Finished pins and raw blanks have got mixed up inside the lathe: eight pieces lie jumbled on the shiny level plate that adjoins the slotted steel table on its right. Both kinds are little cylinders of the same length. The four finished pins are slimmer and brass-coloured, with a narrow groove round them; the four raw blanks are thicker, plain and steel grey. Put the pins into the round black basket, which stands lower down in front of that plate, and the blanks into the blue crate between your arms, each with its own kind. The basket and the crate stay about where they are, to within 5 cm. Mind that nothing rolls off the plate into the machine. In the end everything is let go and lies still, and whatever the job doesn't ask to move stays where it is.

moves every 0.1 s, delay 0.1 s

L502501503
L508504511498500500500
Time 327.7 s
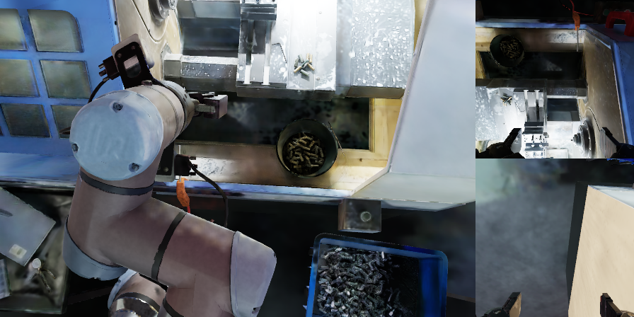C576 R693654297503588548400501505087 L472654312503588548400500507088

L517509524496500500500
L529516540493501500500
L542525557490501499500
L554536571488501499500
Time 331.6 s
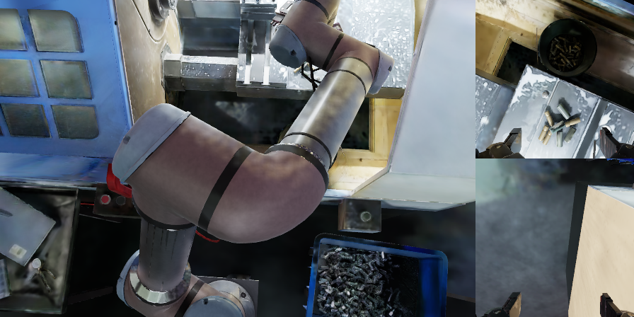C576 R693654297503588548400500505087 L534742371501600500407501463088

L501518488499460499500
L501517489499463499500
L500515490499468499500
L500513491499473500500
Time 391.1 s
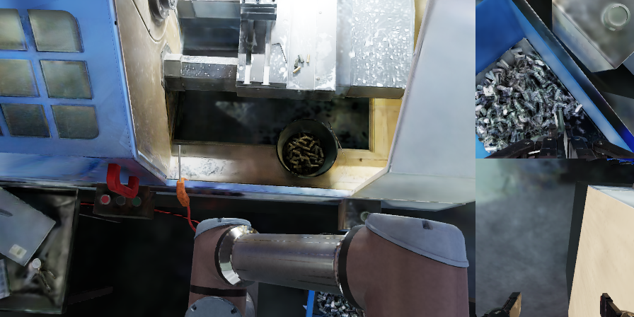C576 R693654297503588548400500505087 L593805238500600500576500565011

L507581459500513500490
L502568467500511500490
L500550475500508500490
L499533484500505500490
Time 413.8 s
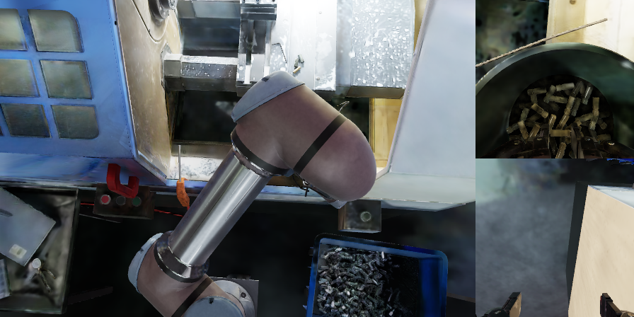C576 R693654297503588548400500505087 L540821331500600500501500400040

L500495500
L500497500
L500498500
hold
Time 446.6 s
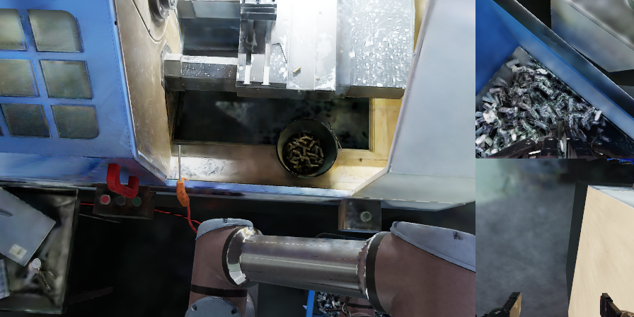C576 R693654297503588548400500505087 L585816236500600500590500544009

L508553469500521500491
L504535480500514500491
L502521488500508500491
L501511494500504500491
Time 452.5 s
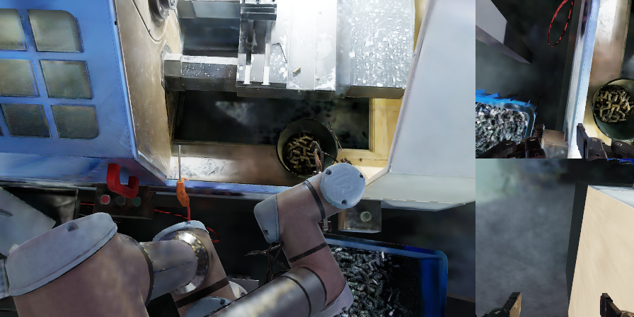C576 R693654297503588548400500505087 L541748285500600500487500599040

L524481611500476500500
L513485625500474500500
L507489602500479500500
L496492618500477500500
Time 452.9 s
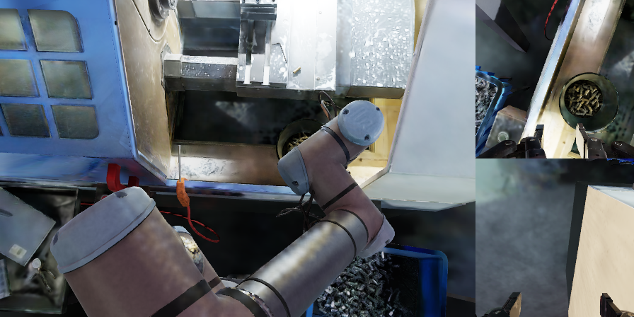C576 R693654297503588548400500505087 L546743312500600500467500595040

L483496627500476500500
L483498603500481500500
L472502610500479500500
L463505609500479500500
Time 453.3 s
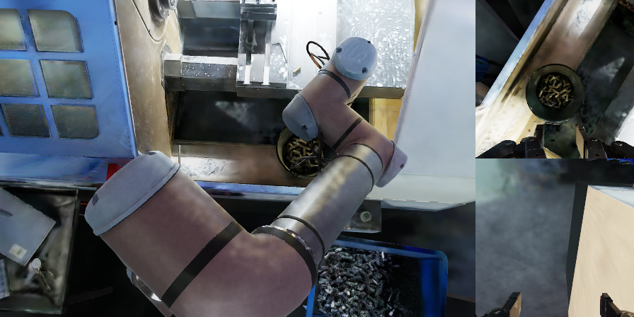C576 R693654297503588548400500505087 L543742338500600500451500587040

L456508608500479500500
L454509597500481500500
L461508575500486500500
L472506550500491500500
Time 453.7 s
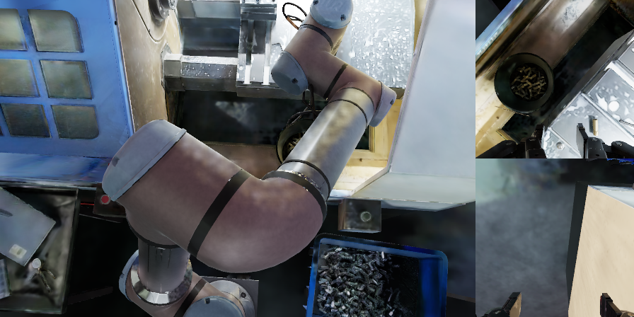C576 R693654297503588548400500505087 L533744363500600500437500578040

L483504529500495500500
L492502515
L496501508
L499500504
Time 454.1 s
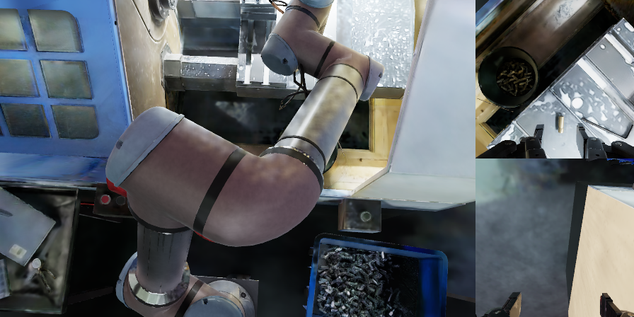C576 R693654297503588548400500505087 L529745370500600500434500575040

L500500502
hold
hold
hold
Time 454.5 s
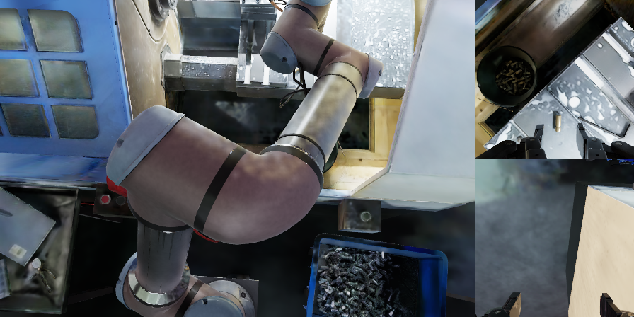C576 R693654297503588548400500505087 L529745370500600500434500575040

hold
L500500500500500500475
L500500499500500500475
L500499499500501500475
hold
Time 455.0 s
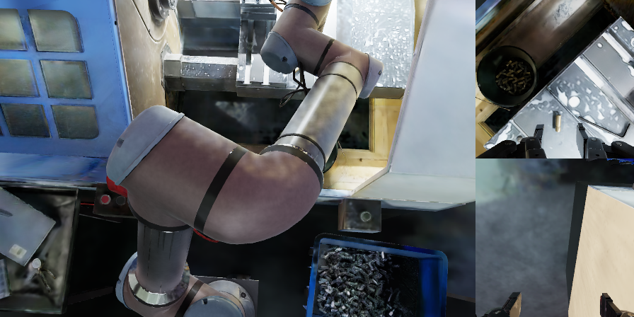C576 R693654297503588548400500505087 L529745370500600500434500575026

L501499499500501500489
hold
L501502500
L500506500
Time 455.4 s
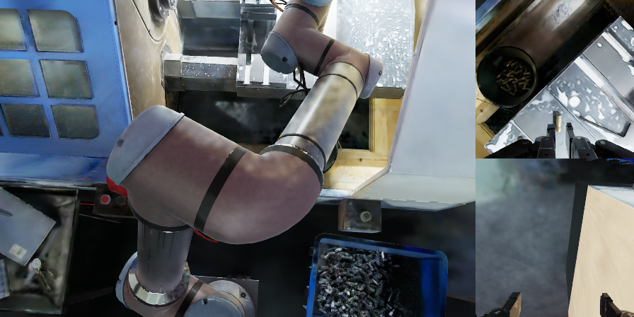C576 R693654297503588548400501505087 L529745370500600500434500576015

L500509500
L500512501
L500515500
L500516500
L500516500
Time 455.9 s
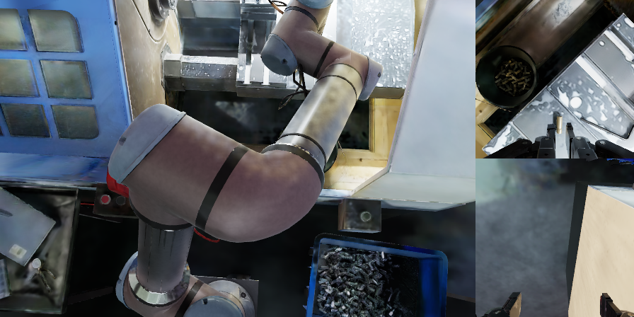C576 R693654297503588548400500505087 L529748370500600500435500576015

L500516500
L500516501
L500516501
L500514501
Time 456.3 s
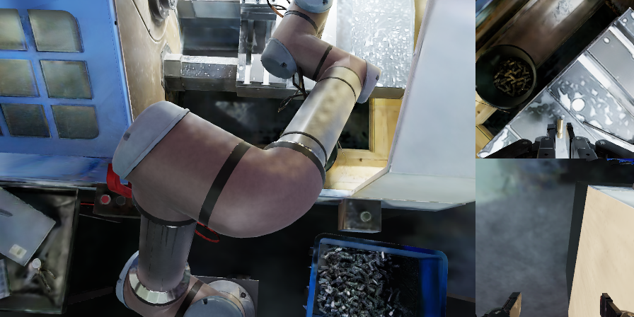C576 R693654297503588548400500505087 L529751370500600500435500576015

L500513501
L500511500
L499509500
L499507500
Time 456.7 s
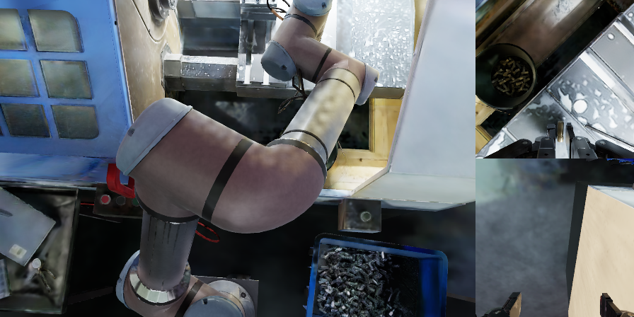C576 R693654297503588548400500505087 L529753370500600500435500576015

L499505500
L500504500
L500503501
L500502501500500500485
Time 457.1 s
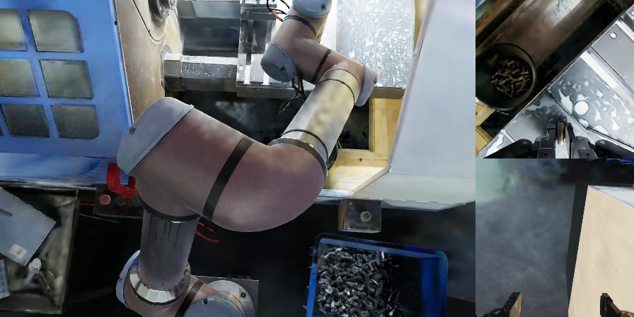C576 R693654297503588548400500505087 L529754370500600500435500576015

L500501501500500500485
L500500501500500500485
hold
L499500500500500500493
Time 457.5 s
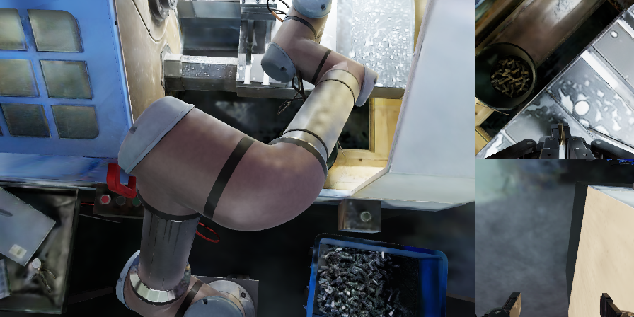C576 R693654297503588548400500505087 L529755370500600500435500576007

L499500500500500500493
L499495500500500500493
L499490500
L500485500
L500479500
L501481501
L500485500
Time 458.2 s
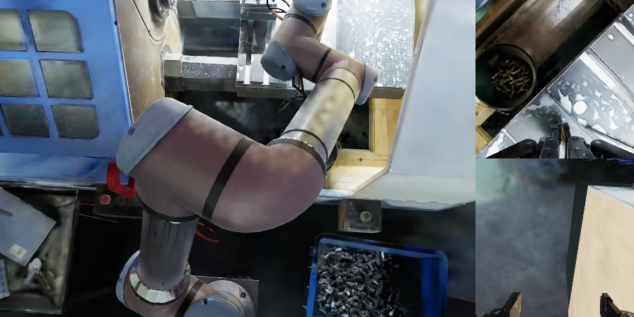C576 R693654297503588548400500505087 L529752370500600500435500576007

L500490500
L500493500
L500494500
L501495501
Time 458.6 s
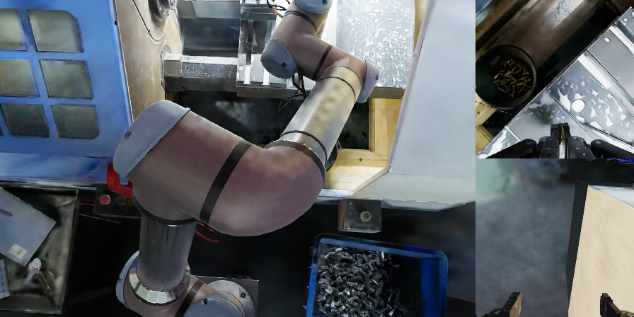C576 R693654297503588548400500505087 L529751370500600500435500576007

L501496501
L501497501
hold
hold
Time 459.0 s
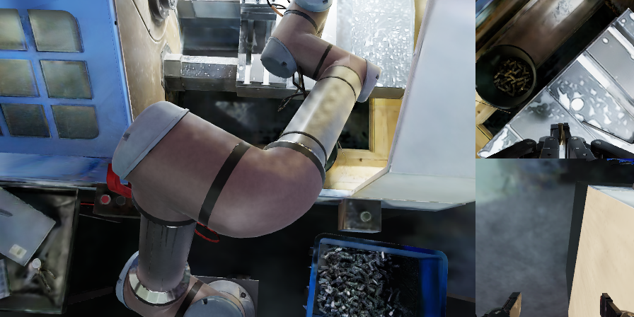C576 R693654297503588548400500505087 L529750370500600500435500576007

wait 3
L499501492500504500493
L498502472500512500493
L495504444500524500493
L490507417500535500493
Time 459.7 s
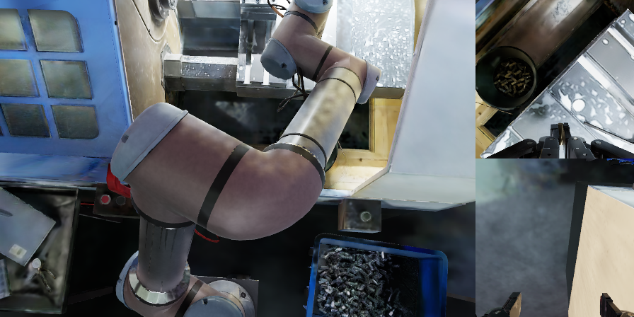C576 R693654297503588548400500505087 L529749368500600500437500578007

L484510399500542500493
L480511396500543500493
L481511411500537500493
L485508437500526500493
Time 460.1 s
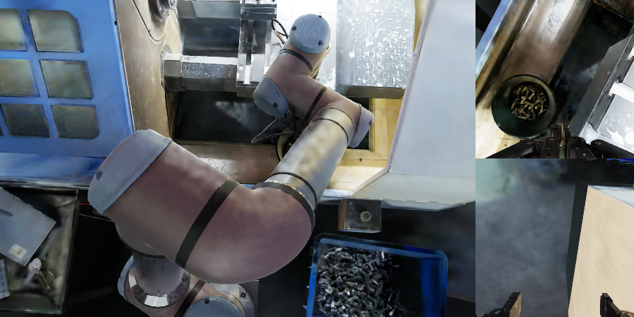C576 R693654297503588548400500505087 L526751347500600500465500593007

L490506462500516500493
L494503479500508500493
L497502490500504500493
L498501495
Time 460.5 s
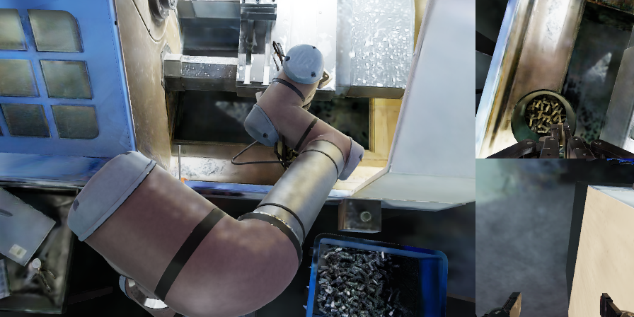C576 R693654297503588548400500505087 L523752335500600500481500598007

L499501497
hold
hold
hold
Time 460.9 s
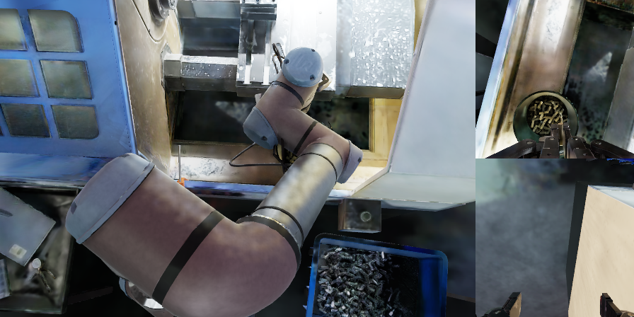C576 R693654297503588548400500505087 L523753334500600500482500598007

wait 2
L504507502500502500493
L513527505500509500493
L526557508500520500493
L539591507500532500493
L547622503500542500493
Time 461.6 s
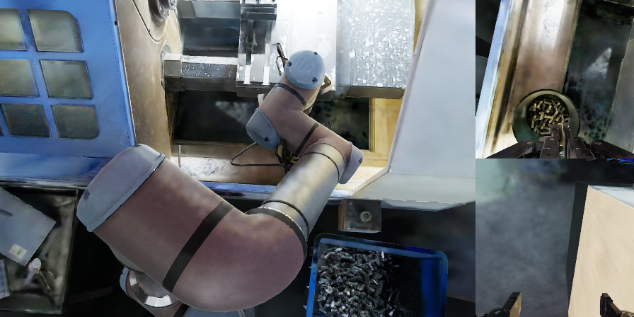C576 R693654297503588548400501505087 L527761335500600500492500600007

L538603500500536500493
L537618491500540500493
L532625482500542501493
L524600483500534501493
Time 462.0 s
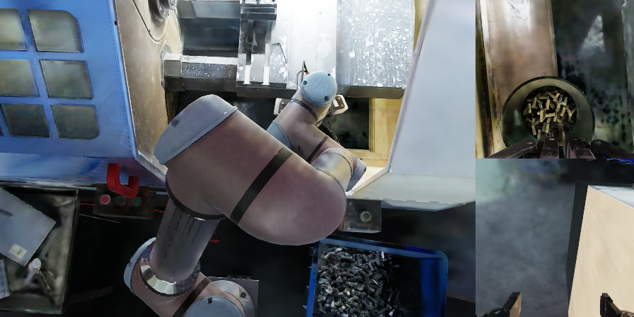C576 R693654297503588548400501505087 L536785335501600500521500598007

L519603476500535501493
L513594474500532500493
L509578476500527500493
L505556482500519500493
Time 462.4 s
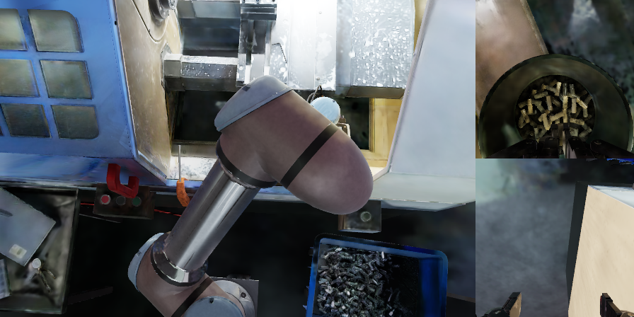C576 R693654297503588548400501505087 L541810330500600500549500587007

L502535488500512500493
L501519493500506500493
L500510496500503500493
L500505498
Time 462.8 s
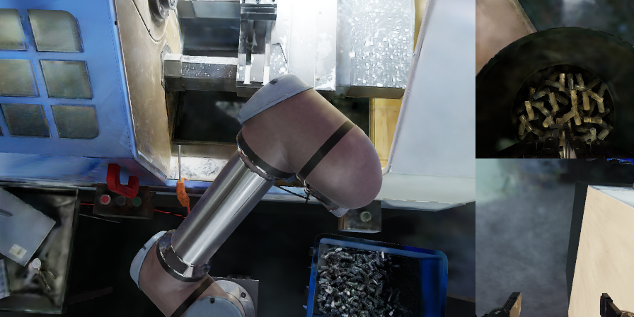C576 R693654297503588548400501505087 L542821327500600500560500580007

L500503499
hold
hold
hold
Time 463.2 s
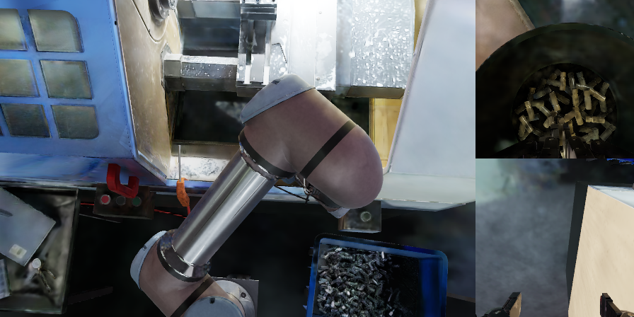C576 R693654297503588548400501505087 L542821326500600500560500580007

hold
hold
L500499501500500500533
L500498500500500500533
L500496500499500500533
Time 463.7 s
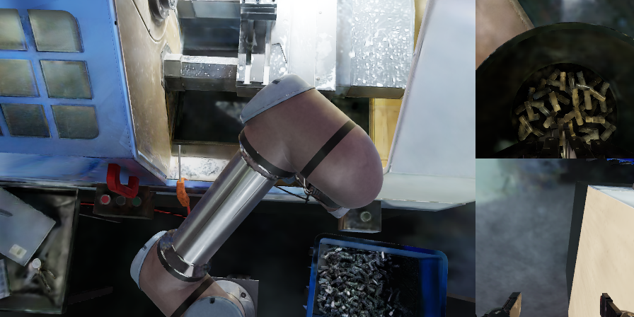C576 R693654297503588548400501505087 L542821326500600500560500580007

L500493500500500500533
L500493501500500500522
L500494501500500500505
L500497500
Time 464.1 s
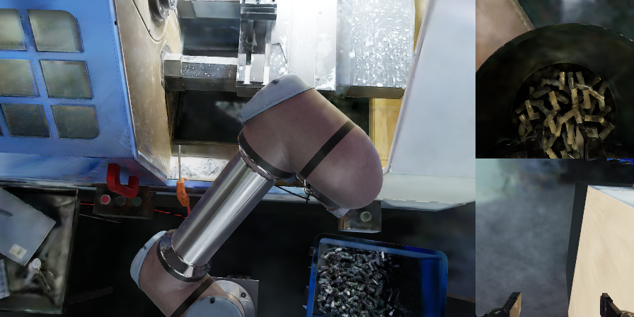C576 R693654297503588548400501505087 L542820326500600500560500580040

L500498500
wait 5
L500491501
L503468503
L505437505
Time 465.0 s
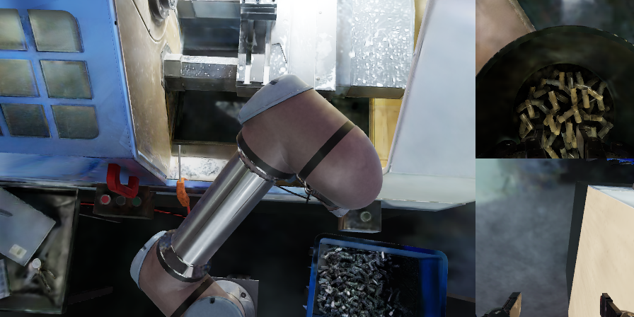C576 R693654297503588548400501505087 L542819327500600500560500580040

L504407505
L501388501
L497387497
L495405495
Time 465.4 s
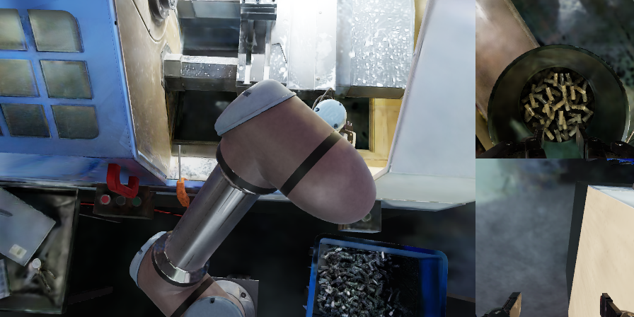C576 R693654297503588548400501505087 L544800328500600500560500580040

L495435495
L496461496
L497480497
L498491498
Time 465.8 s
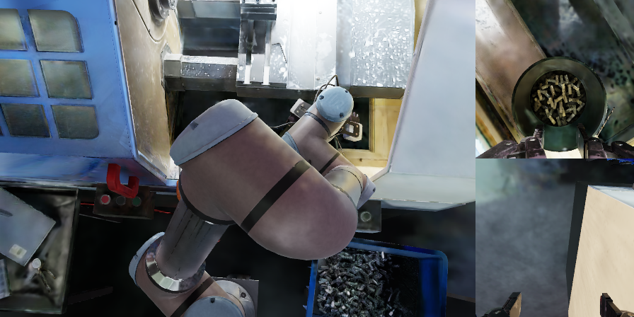C576 R693654297503588548400501505087 L542781327500600500560500580040

L499496499
hold
hold
hold
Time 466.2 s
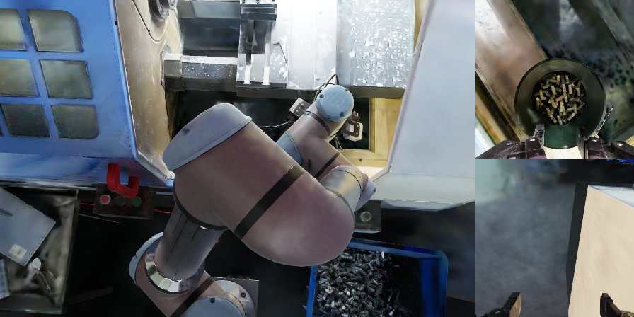C576 R693654297503588548400501505087 L542779326500600500560500580040

hold
hold
hold
hold
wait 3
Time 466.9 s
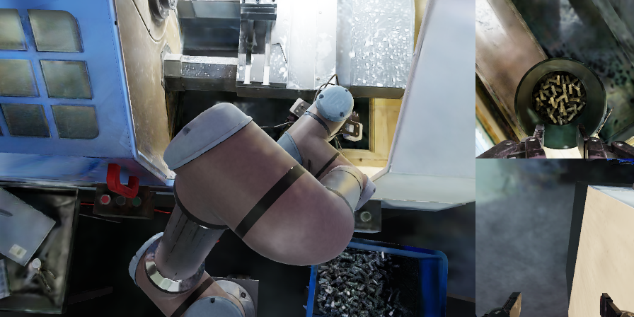C576 R693654297503588548400501505087 L542780326500600500560500580040

hold
hold
hold
hold
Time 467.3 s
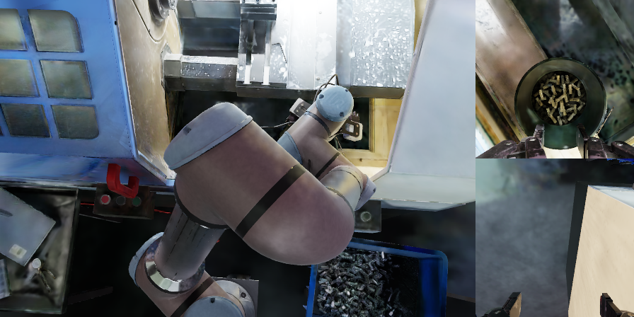C576 R693654297503588548400501505087 L542780326500600500560500580040

hold
hold
hold
hold
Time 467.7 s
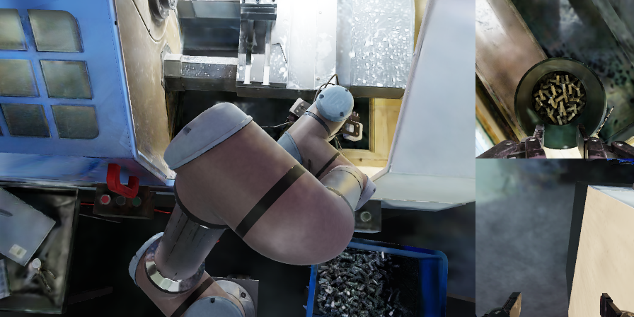C576 R693654297503588548400501505087 L542780326500600500560500580040

hold
hold
hold
hold
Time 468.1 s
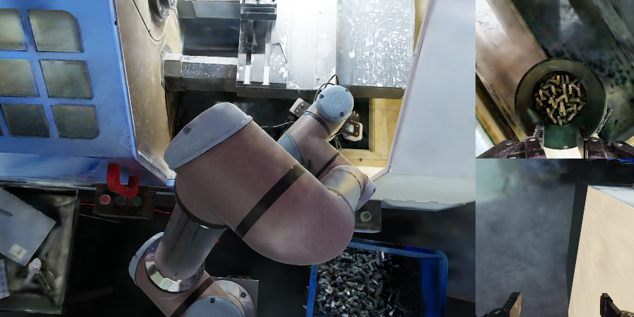C576 R693654297503588548400501505087 L542780326500600500560500580040

done
